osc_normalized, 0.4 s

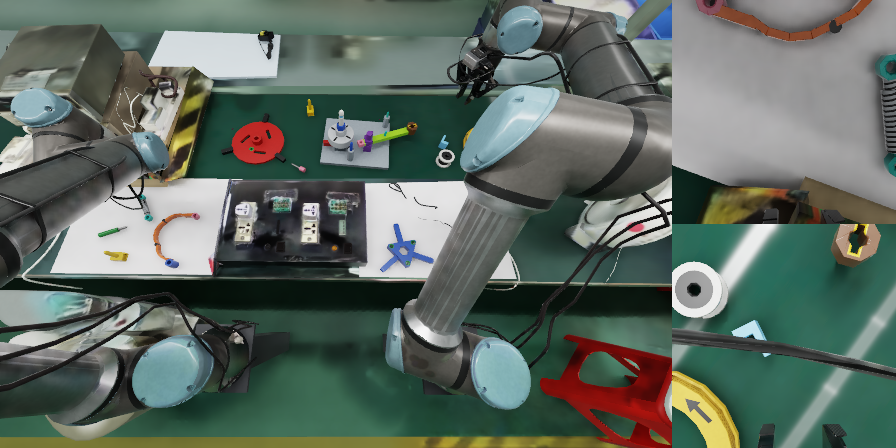R 769 -411 153, 0 0 -100, 81 58 0, 30. L 504 565 106, 20 7 -98, -36 93 -1, 27. Camera 76 1 753, 38 0 -93, 1 -100 0

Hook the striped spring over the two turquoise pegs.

[0.000, 0.000, 0.000, 0.000, 0.000, 0.000, 0.33, -0.176, 0.168, -0.110, -0.001, -0.001, 0.118, 0.36]
